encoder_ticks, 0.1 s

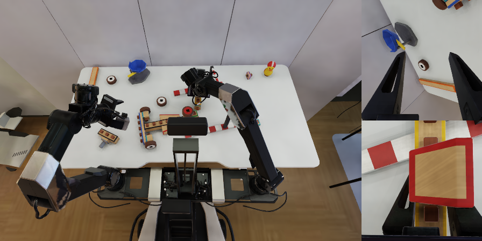R joints 39 135 -107 35 -21 38, 430 -56 39, 55 -3 -83, -8 -100 -2, 31. L joints -9 68 -66 47 -11 107, 222 265 217, 62 -29 -73, -62 40 -68, 48. Camera -173 1 859, 47 3 -88, 3 -100 -2
2497,3588,832,2448,1810,2485,31,1942,2822,1297,2581,1920,3268,48

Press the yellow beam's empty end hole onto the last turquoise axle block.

2494,3584,837,2445,1811,2483,0,1942,2822,1297,2581,1920,3268,49
